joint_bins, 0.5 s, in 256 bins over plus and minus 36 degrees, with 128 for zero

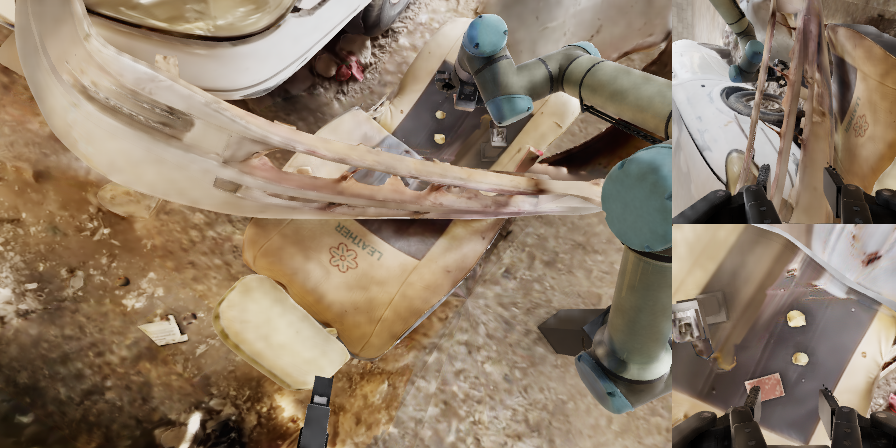R joints 78 -50 94 -139 -98 33, 674 -382 344, 4 -15 -99, 71 70 -7, 50. L joints 69 -138 138 -148 -111 -77, 332 246 783, 61 -61 -50, -36 36 -86, 46. Camera 407 172 1433, 15 -10 -98, -57 -82 0

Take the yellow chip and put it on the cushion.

done
